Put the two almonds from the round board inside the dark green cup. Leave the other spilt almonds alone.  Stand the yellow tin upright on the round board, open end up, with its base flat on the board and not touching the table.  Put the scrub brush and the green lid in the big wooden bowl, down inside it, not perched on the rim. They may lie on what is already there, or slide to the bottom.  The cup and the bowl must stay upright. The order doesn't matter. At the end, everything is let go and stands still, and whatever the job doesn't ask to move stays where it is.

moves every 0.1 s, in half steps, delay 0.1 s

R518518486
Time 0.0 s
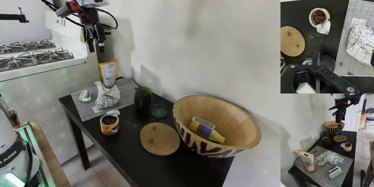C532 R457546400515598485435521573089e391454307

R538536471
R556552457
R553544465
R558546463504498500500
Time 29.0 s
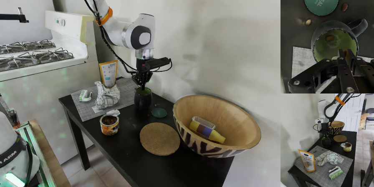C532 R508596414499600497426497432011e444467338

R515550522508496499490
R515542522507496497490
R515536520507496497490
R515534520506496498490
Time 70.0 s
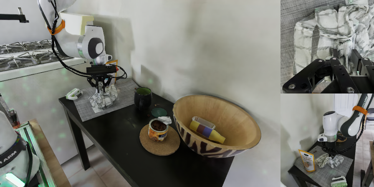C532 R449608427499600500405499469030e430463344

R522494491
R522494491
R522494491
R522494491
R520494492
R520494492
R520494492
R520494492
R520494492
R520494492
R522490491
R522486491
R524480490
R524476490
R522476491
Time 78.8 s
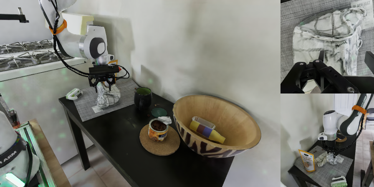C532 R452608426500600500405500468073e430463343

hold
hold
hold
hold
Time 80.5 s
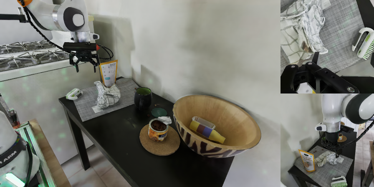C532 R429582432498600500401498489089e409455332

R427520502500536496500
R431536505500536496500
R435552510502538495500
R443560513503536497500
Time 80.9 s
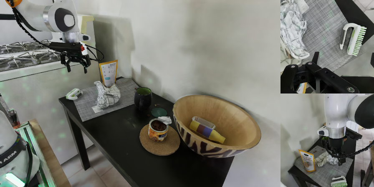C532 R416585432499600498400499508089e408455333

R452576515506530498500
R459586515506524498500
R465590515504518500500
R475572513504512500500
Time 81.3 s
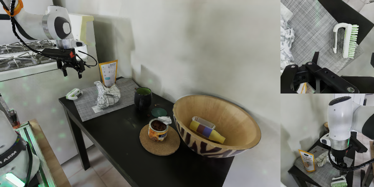C532 R408593433500600498402501522089e413457339

R484564513504508500500
R493554514506504500500
R495550515506502500500
R495544515506502500500
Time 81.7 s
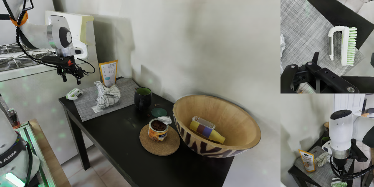C532 R406602433500600497403500526089e418461346

R495540515506502500500
R495534515506500500500
R495530513
R496528512
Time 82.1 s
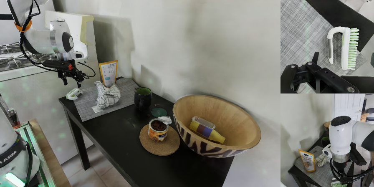C532 R405607433499600497403500526089e420463349

R496526512506500498500
R496526512506500498500
R496520512506502498500
R496514512506500500500
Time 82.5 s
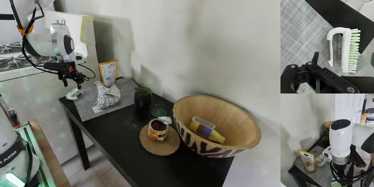C532 R405610433499600497403500526089e422464351

R498510512506500500500
R500508511506500500500
R499508509506500498500
R499508509506500498500
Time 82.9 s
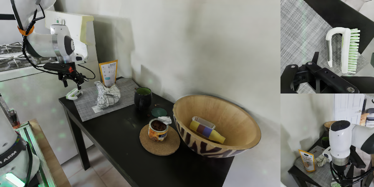C532 R405611434499600497404500526089e422465352

R499506507
R499504503
hold
hold
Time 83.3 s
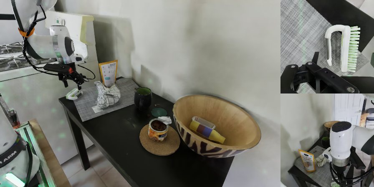C532 R404612435500600499404500526089e422465353

hold
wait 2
R499520498
R499534498
R497546499
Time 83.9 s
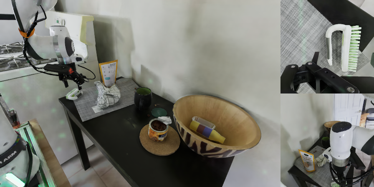C532 R405612435501600500404501526089e422466354

R496548500
R497542503
R499532507
R499526509
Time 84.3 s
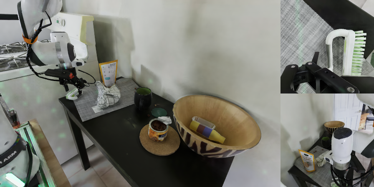C532 R405619434501600500403501526089e423469357

R500522511501498502500
R500520511
R500520511
R500518511
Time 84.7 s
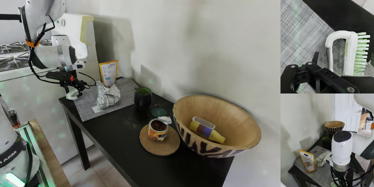C532 R405622434500600500403500525089e424471360

R499512509
R499506509
R499502509
R499500509
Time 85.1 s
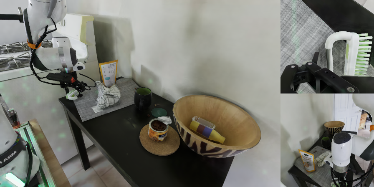C532 R404624434500600500403500525089e425472361

R501500508
R500502506
R502502504
hold
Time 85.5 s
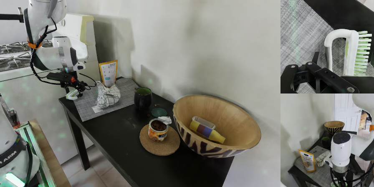C532 R404624435500600500403500525089e425472361

hold
hold
hold
hold
R502498499499500498460
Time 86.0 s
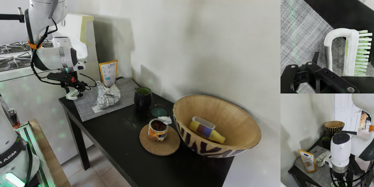C532 R404624435499600500403499525089e425472362

R502498499499500498460
R502498499499500498460
R501500497499500498460
R501500497500500500464
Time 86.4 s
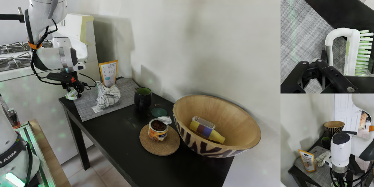C532 R404624435500600500403500525064e425472362

R500502496498500501469
R501500497498500501469
R501500497498500501469
R500500496
R500500496
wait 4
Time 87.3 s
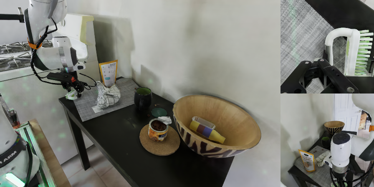C532 R404624435500600500403500525062e425472362

hold
hold
hold
hold
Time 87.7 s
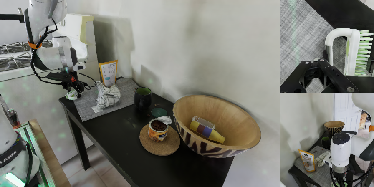C532 R405624435500600500403500525062e425472361

hold
hold
R499470498500502500490
R501438497502504499490
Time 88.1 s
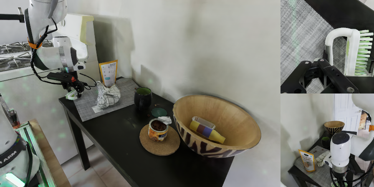C532 R404624435500600499403500526062e425472361

R512392493502514499490
R524354486503524497490
R547334472503532492490
R562330457504536490490
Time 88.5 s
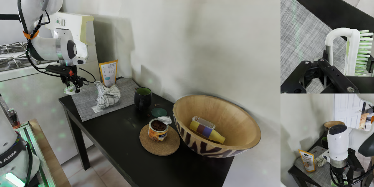C532 R404612435495600498406496535062e423466353

R580342443504540488490
R592352434504540488490
R606368428504542488490
R614378425504542488490
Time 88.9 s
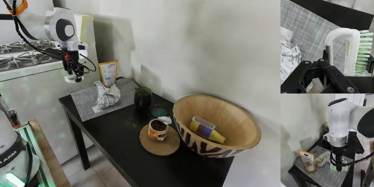C532 R414591429495600498415497553062e410456335

R610400431504538490490
R600416439505534491490
R590430445505530491490
R565448462504522494490
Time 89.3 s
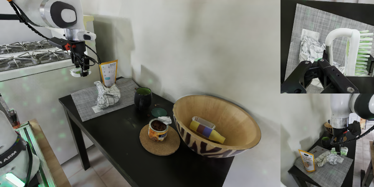C532 R429578419497600498427499568062e398453322

R563454463504520494490
R567456464504522494490
R580454458504526494490
R566458466505522496490
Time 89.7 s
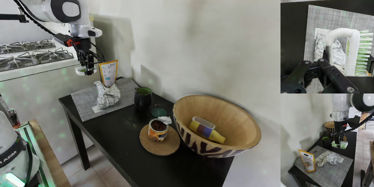C532 R438573413498600498435500576062e394453318

R570460465505522496490
R571460462505524496490
R582460457502526495490
R566464466502522495490
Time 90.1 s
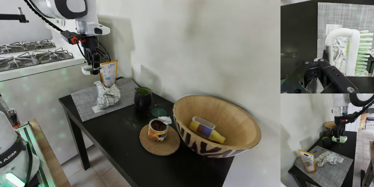C532 R448569408498600499444500583062e393453316

R570466465502522495490
R575466462502524495490
R586464458502526495490
R575466467501522493490
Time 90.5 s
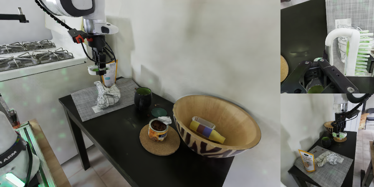C532 R458567402497600499453499588062e393453315

R577468466501524493490
R581468466499524492490
R593466459499528492490
R579468467497524493490
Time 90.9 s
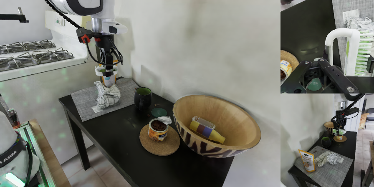C532 R467565396497600501463498593062e393453315

R581472466498524494490
R586476467498526494490
R597478462498530494490
R584482472496524495490
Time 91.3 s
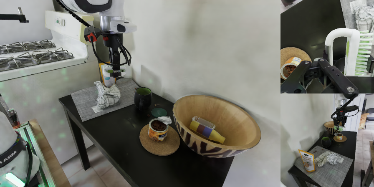C532 R477563390498600501473498596062e395453315

R587484470496524495490
R591486469496526495490
R599486463496530495490
R585486471496526495490
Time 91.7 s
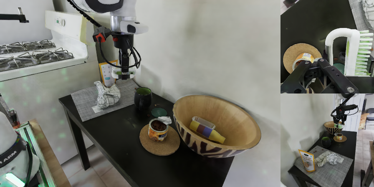C532 R488562384498600501484498599062e399453317

R589488470496526495490
R593490468496526495490
R601490462496530495490
R587490470496524495490
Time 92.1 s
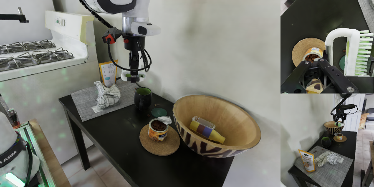C532 R498563379498600502495498600062e405452318

R591494469496526495490
R595496467496526495490
R603498462496530495490
R589496470496524495490
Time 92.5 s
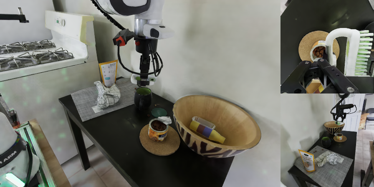C532 R508563374497600502506498600062e412453319

R593500468496526495490
R597502467496528495490
R605506461495530493490
R591504469495524493490
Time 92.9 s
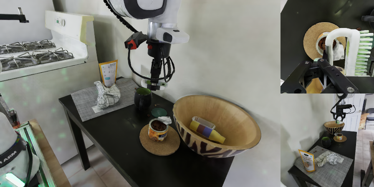C532 R518565368497600502518498598062e419454320

R595508467493524494490
R599512468495526493490
R608514464495530493490
R593512468495526493490
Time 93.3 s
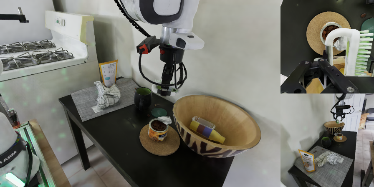C532 R528567363497600502528499596062e427456320

R595518467495526493490
R597524468495528493490
R605530465494530492490
R592524471494524492490
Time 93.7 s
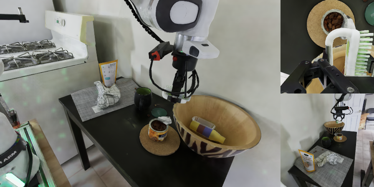C532 R538571358496600503539499592062e436459321

R594532472494524492490
R594540472494526492490
R602548469494530490490
R589540474494524490490
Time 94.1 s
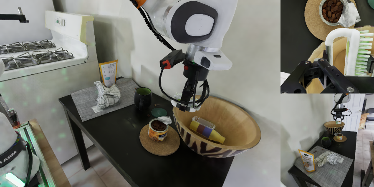C532 R547577354495600503549500587062e444463321

R583550476494526490490
R579558480494526490490
R579564480494528490490
R569554482494524490490
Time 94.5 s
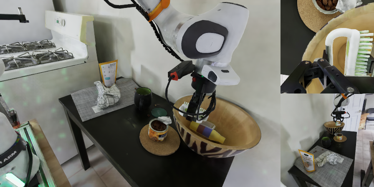C532 R554586351495600503559501581062e452468322

R559550486494520490490
R551544492494518490490
R545538494494514490490
R542532496494512490490
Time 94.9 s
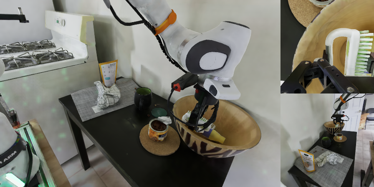C532 R558595349495600503565501576062e458473322

R540524497494512490490
R537518495494510490490
R537514495494510490490
R535514496494508490490
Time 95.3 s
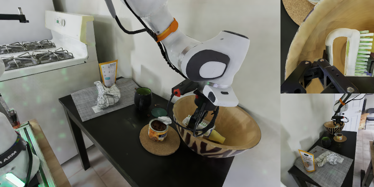C532 R559600348495600503568502573062e461476323

R533520497494508490490
R533526497494508490490
R529524497494506490490
R528516495494506490490
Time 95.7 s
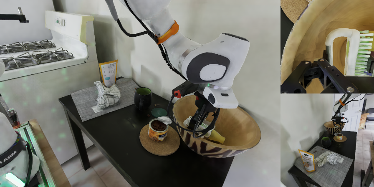C532 R560602349495600503569501572062e462477323

R526504496494506490490
R524498496494504490490
R524494496494504492490
R524494496494504492490
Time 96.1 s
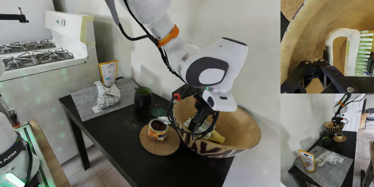C532 R560604348496600503570501572062e463478323

R523494497494504492490
R517496499495502493490
R511498500
R504500500
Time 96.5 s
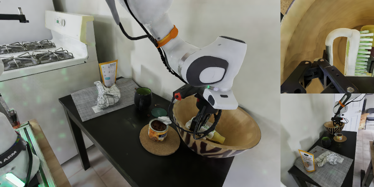C532 R563603348499600501571500570062e463478324

hold
hold
hold
hold
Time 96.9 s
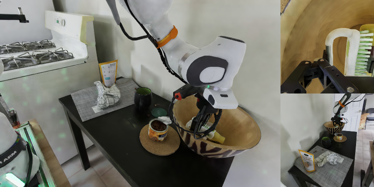C532 R563603348500600500571500570062e463478324

hold
R500500500500500500514
R500500500500500500512
R500500500500500500512
R500500500500500500506
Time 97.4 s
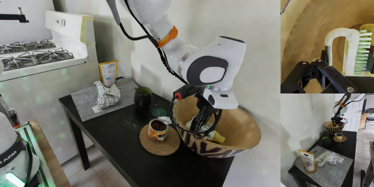C532 R564603348500600500571500570071e463478324

hold
hold
hold
hold
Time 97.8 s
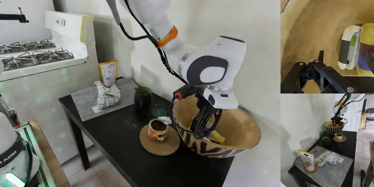C532 R564603348500600500571500570074e463478325

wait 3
R490460517
R482418535
R465392567
R442378589
R431396594
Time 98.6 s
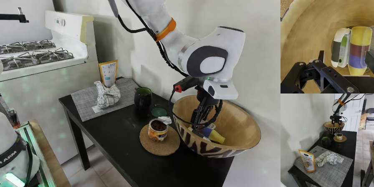C532 R564595354502600501571498570074e460475326

R426422587
R427446574498500505500
R440468544499500507500
R440480544499500507516
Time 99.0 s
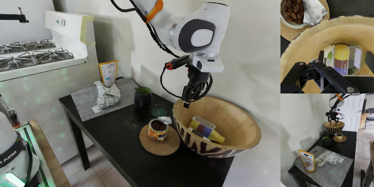C532 R557583369502600501571498571074e453470329

R440484549498500505516
R434486564498500505513
R441486550
R441500550
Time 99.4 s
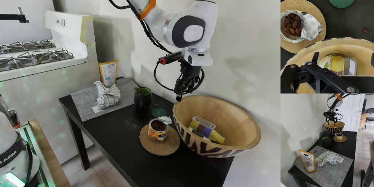C532 R552582379502600501571498571090e451469331

R442514548
R439526556
R452522541
R461540538
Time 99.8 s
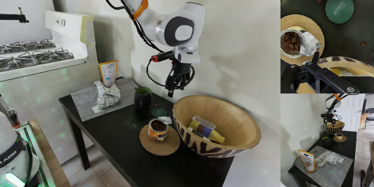C532 R545584388500600500571500571090e450469334

R471560534
R473578535
R479564528
R481570523
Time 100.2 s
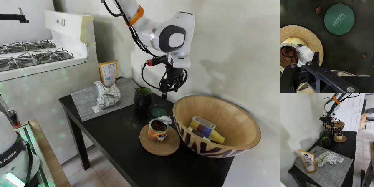C532 R541592393500600500571500571090e451471337

R486574519
R487580516
R489568511
R490562508
